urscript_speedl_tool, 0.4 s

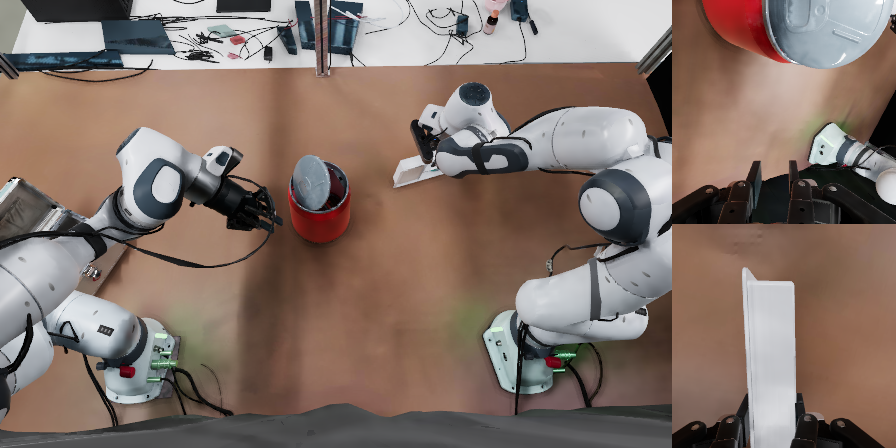R 306 1107 698, -4 99 14, -30 -15 94, 36. L -136 915 396, 68 71 -16, 72 -61 33, 26. Camera 1245, 1 92 40, 100 -1 0

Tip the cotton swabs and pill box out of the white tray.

speedl(in_tool([0.002, -0.053, -0.004, -0.43, 0.01, 0.00]), a=5) # right
rq_move(255) # right
speedl(in_tool([0.000, 0.000, 0.000, 0.00, 0.00, 0.00]), a=5) # left
rq_move(180) # left
